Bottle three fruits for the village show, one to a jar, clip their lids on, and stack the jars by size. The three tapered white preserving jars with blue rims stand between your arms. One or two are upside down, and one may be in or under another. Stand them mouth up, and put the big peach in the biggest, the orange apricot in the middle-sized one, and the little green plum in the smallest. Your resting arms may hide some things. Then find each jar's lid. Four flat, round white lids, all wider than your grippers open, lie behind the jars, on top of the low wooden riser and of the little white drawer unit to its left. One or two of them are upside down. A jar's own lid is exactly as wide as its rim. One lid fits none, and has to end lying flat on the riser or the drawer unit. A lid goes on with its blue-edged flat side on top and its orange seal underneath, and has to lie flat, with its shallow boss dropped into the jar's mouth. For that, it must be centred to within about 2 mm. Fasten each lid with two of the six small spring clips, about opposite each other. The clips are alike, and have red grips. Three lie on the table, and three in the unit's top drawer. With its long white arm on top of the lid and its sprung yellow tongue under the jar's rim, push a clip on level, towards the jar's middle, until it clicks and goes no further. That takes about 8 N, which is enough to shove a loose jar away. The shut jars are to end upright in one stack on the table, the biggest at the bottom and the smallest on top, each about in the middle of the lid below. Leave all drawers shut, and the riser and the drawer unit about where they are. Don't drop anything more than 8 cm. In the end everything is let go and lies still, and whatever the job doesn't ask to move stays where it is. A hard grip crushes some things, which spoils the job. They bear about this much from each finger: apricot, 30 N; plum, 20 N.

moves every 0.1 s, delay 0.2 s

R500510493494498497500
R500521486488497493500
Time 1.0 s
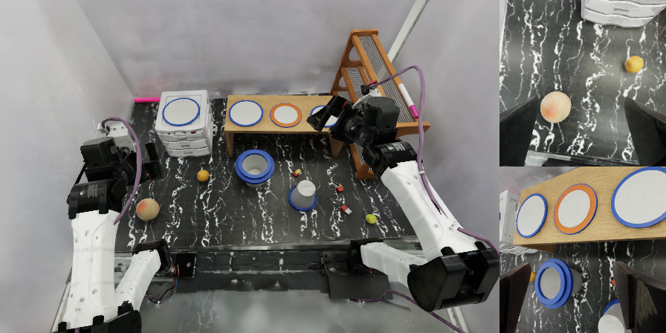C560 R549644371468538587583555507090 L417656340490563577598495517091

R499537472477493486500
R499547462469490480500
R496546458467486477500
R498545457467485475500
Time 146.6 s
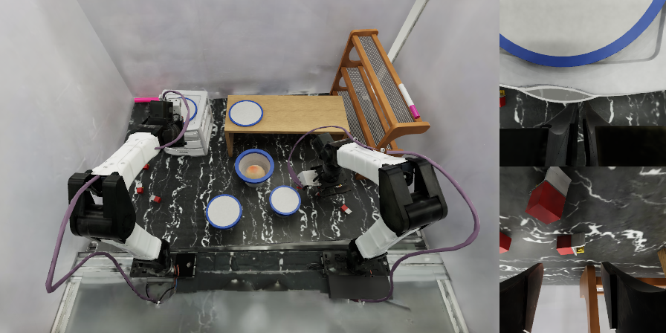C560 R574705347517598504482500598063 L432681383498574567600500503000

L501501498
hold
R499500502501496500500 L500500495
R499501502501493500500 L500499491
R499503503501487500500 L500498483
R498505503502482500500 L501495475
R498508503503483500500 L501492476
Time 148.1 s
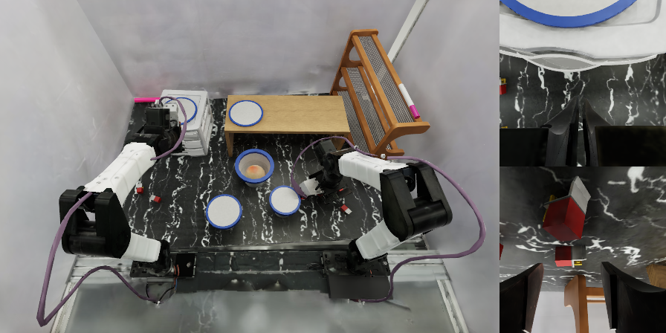C560 R574710346516598509463498593063 L431680377498572569600499504000

R500509501 L500502494
R500507502 L500500497
R500506502
R500506502
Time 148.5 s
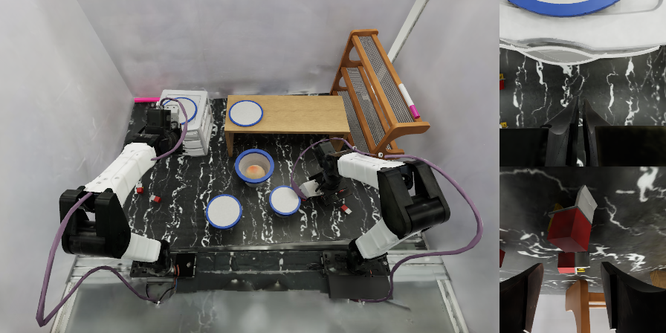C560 R575712346516598507463499593063 L432681375498574567600499503000

R500506502
R500505501500499500460
R500503501500499500460
R500501500501500500460
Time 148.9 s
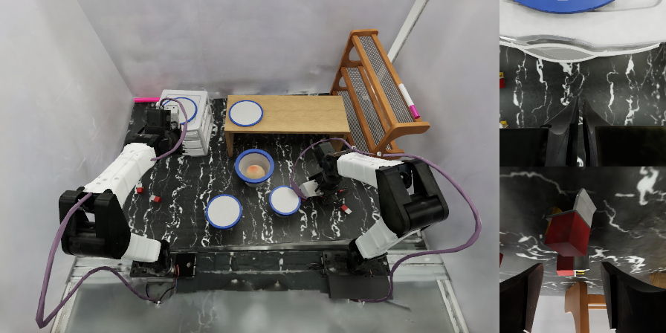C560 R575713346516598507463500593058 L432681375498575566600499503000

R500501499500500500467
R500501499500500500467
R500501498500500500467
hold
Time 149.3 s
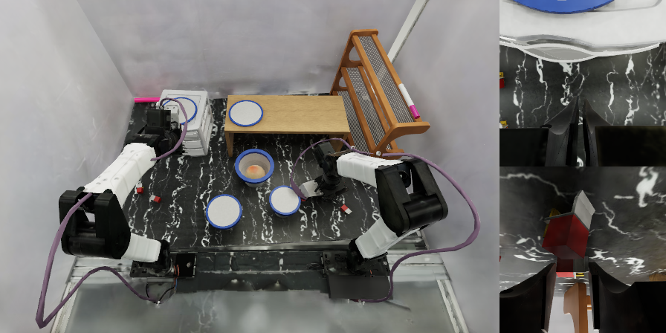C560 R575713346516598507463499593034 L432681375498575566600499503000

R500500498
R501494495498500500490
R502487491496500499490
R500477496499502501490
R499467501502504503490
R493465512510514511490
R488468519516524518490
